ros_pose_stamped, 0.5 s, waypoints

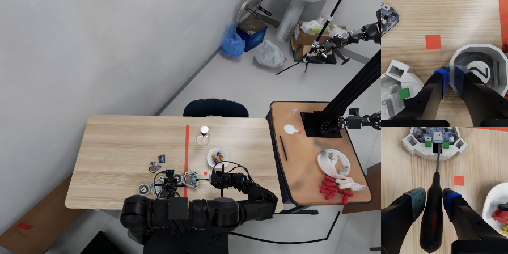R 235 -146 72, 22 62 -76, 97 -7 23, 18. L 253 73 24, 65 -1 -76, -1 -100 0, 4. Camera -127 -34 1291, 49 1 -87, 2 -100 1
right_pose: {position: {x: 0.2351, y: -0.1463, z: 0.0716}, orientation: {x: -0.658, y: -0.667, z: -0.317, w: 0.147}}
right_gripper: {position: 0.0185}
left_pose: {position: {x: 0.2532, y: 0.0733, z: 0.0237}, orientation: {x: 0.939, y: -0.004, z: 0.345, w: 0.003}}
left_gripper: {position: 0.0035}

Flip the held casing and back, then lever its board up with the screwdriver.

right_pose: {position: {x: 0.2314, y: -0.1549, z: 0.0528}, orientation: {x: -0.633, y: -0.628, z: -0.403, w: 0.207}}
right_gripper: {position: 0.0000}
left_pose: {position: {x: 0.2515, y: 0.0737, z: 0.0226}, orientation: {x: 0.940, y: -0.006, z: 0.342, w: 0.003}}
left_gripper: {position: 0.0000}
